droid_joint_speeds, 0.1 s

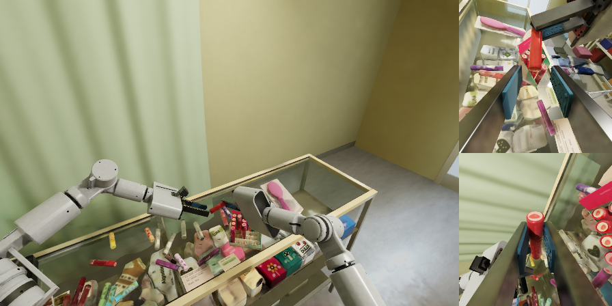R joints -64 96 73 -84 32 49 46, 614 1 173, 68 63 -38, -11 -43 -90, 16. L joints -137 -85 128 -61 -81 61 43, 591 82 160, 15 -87 -48, -91 -30 27, 32. Torso joints 322. Base. Camera 52 0 697, 86 -1 -50, 0 -100 1

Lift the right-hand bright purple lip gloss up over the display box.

[-1.01, -0.05, -0.24, -0.97, -1.10, -0.76, 0.06, 1.00, 0.48, 0.52, 0.86, -1.63, 1.38, -0.44, -1.94, 0.66, 0.000, 0.003, 0.000, 0.01]
